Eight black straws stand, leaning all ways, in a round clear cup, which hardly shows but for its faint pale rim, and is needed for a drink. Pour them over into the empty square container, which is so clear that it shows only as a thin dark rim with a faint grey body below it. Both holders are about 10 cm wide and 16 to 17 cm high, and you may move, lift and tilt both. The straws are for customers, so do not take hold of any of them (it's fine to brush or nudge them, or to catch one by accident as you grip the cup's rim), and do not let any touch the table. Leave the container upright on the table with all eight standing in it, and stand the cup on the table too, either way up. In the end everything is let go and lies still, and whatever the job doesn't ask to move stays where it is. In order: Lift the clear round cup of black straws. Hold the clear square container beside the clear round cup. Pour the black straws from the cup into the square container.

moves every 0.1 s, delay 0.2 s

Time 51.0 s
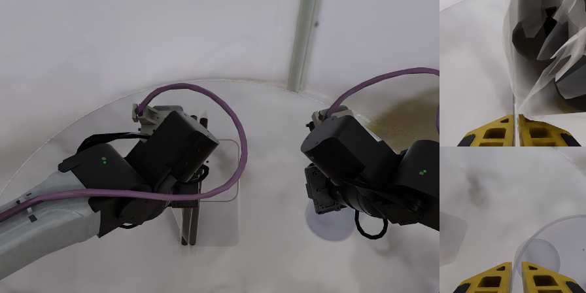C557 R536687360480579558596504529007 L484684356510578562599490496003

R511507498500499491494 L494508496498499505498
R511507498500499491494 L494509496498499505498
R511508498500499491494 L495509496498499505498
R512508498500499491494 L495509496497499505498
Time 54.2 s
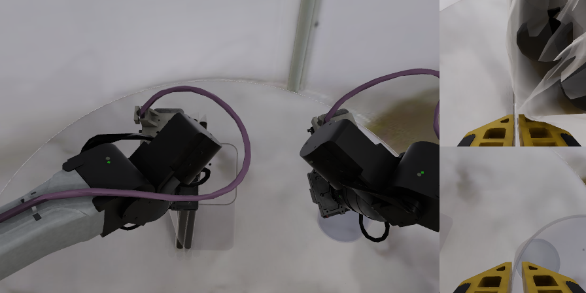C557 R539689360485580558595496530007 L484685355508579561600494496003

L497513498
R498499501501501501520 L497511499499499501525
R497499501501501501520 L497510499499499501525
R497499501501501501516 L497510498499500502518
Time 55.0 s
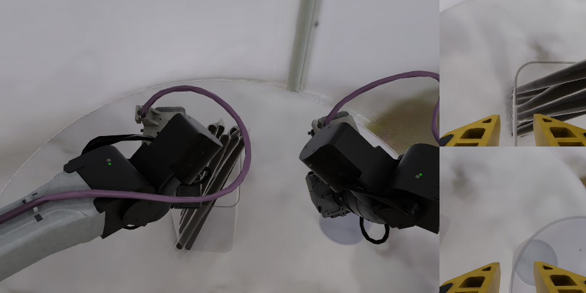C557 R540690360487580558595494529026 L485685357509577563600491496026

R497479498500500502506 L491494492497500504506
R497464496503500503500 L487479490499500504500
R498455494505500504500 L485466490501500503500
R502455492509500504500 L478459488503499503500
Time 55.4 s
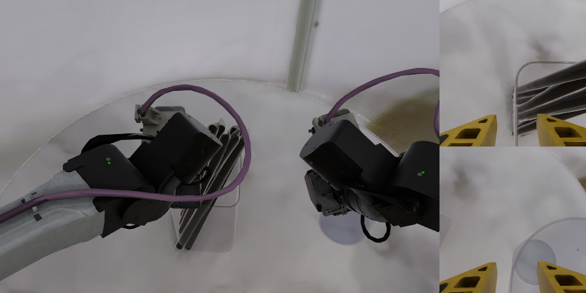C557 R540687360486580559595495530031 L485684356509577563600492496031

R505456491511501505500 L473457487505499504500
R506471494508502504500 L474470488503500506500
R505483498505503503500 L477484489501501507500
R504493500501504502500 L482496491499501508500
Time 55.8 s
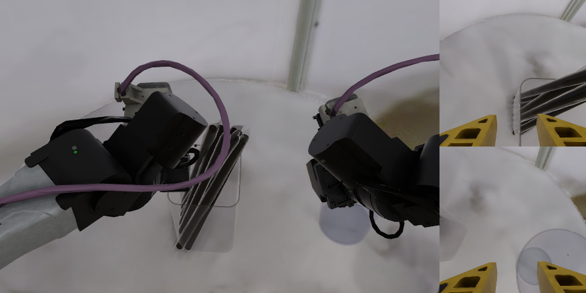C557 R538674357481573566594495532031 L481668355511572569599488497031

R502496499500503502500 L486501492498501507500
R500496499 L488499494499501506500
R499495499 L488496495500501505500
R499495499 L488495495500501504500
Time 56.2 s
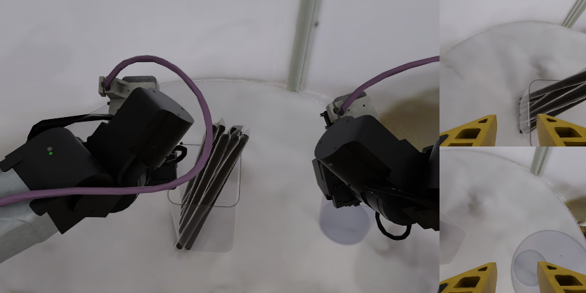C557 R540672357483571568595494531031 L478663354509571570600491497031

R499496499 L488495495500501504500
R498495499 L489499495500501504500
R498495499 L490502496499500504500
R498495499 L491505496498500504500
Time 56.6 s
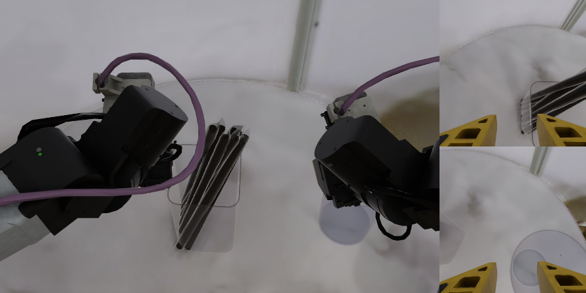C557 R540672357483571568595494530031 L477661354510569572599491496031

R498495499 L492506497498500505500
R498495499 L492506497498500504500
R498496499 L493506497498500504500
R499498500 L493506497498500504500
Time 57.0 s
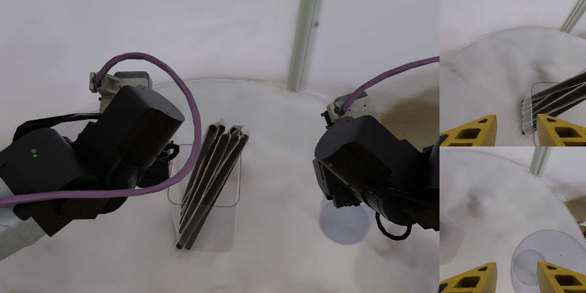C557 R540671357483571568595494530031 L476660353509568572599491496031

L493506497498500504500
L493506497498500504500
L493506497498501504500
L493506496497501504500
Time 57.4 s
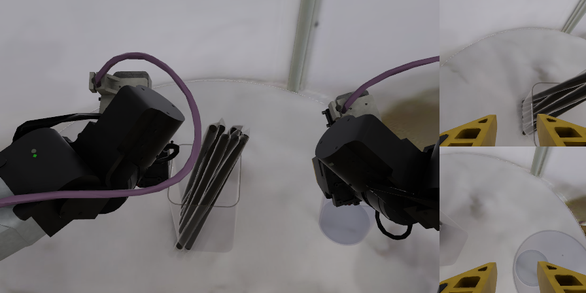C557 R540670357482571568596496529031 L476660354509568572600491496031

L494506497498501504500
L494506497498500503500
L495505497498500503500
L495505497498500503500
L495505497498500503500
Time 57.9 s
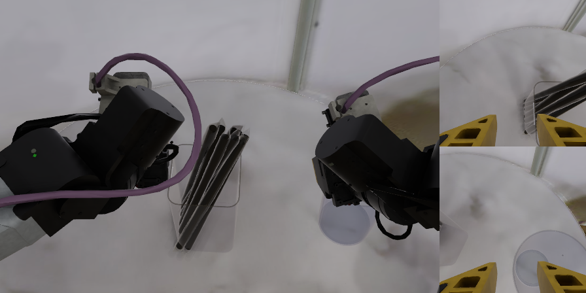C557 R540670357482571568596496529031 L476660353509569572600492496031

L495505498
L496505498
L496504498
L496504498
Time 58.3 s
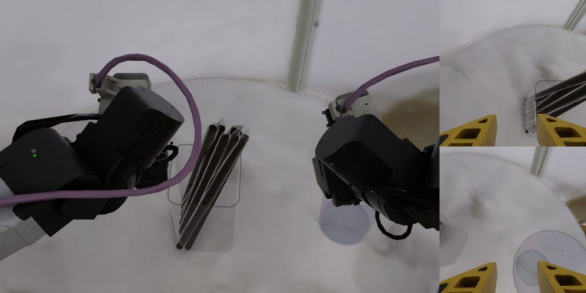C557 R540670357482571568596496529031 L476660353508569572600493496031

L497504498
L497504499
L497504499
L497504499
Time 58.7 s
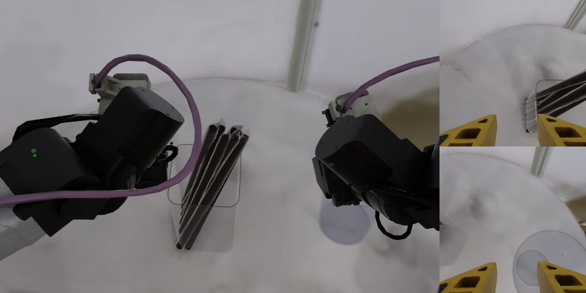C557 R540670357482571568596496529031 L475661353508569572600493496031

L497503499
L497503499
L497503499
L497503499
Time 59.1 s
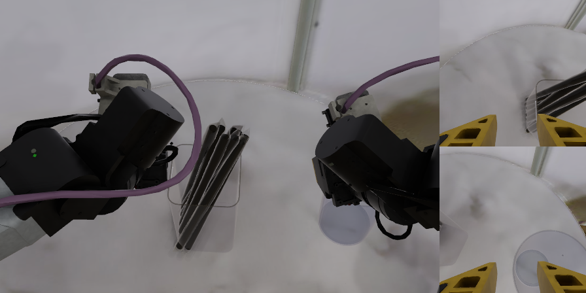C557 R540670357482571568596496529031 L475661353508569572600493496031

L497503499
L498503499
L498503499
L498503499
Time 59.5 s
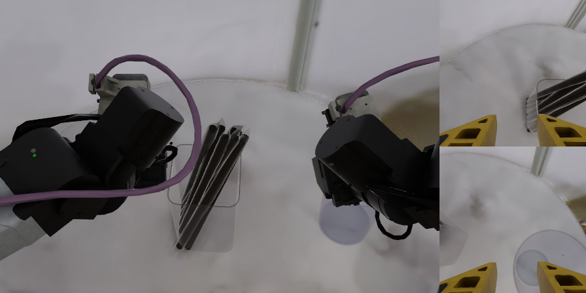C557 R540671357482571568595496529031 L475661353507570571600494496031

L498503499
L498503499
L498502499
done
